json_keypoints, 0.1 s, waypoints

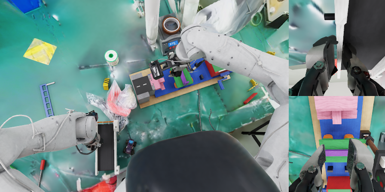R 459 -157 195, -2 26 -96, 100 6 -1, 33. L 234 246 79, -25 4 -97, -19 -98 1, 7. Camera 193 25 1044, 21 -5 -98, -25 -97 0
{"right": {"points": [461.4, -188.7, 310.7, 432.3, -158.7, 195.2, 485.0, -155.5, 194.8]}, "left": {"points": [264.3, 240.6, 195.0, 231.3, 232.2, 79.2, 236.6, 259.0, 78.9]}}

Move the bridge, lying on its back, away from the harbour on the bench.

{"right": {"points": [461.1, -188.6, 310.2, 431.9, -158.1, 194.7, 485.1, -155.0, 194.4]}, "left": {"points": [266.5, 259.4, 183.6, 233.9, 255.7, 67.8, 238.3, 275.2, 67.7]}}
